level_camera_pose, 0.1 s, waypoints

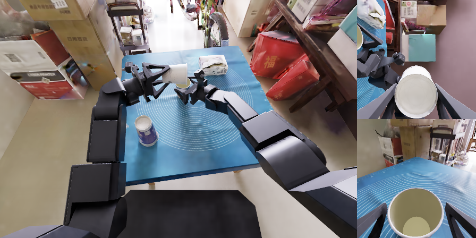R 20 517 474, -75 17 64, 65 1 76, 86. L -38 363 371, 87 0 49, 1 -100 0, 54. Base. Camera 588, 0 86 50, 100 0 0
R505629368425517564565501576086 L491591343587500549501400500054 B500500500

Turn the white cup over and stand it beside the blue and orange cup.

R505629369425517564565501576087 L490591343587500549500400500053
